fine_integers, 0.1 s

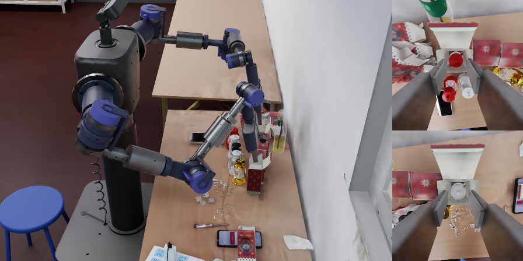R 531 -94 175, 21 0 -98, -5 -100 -1, 32. L 549 161 183, 21 -1 -98, -2 -100 0, 30. Camera 448 -1558 1290, -9 82 -56, 99 11 0
53146,-9447,17481,-31194,837,-3347,3210,54920,16093,18302,31191,-373,3325,3021

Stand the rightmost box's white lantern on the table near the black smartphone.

53159,-9633,15457,-31208,819,-3423,3033,54934,16249,16144,31201,-279,3329,3023
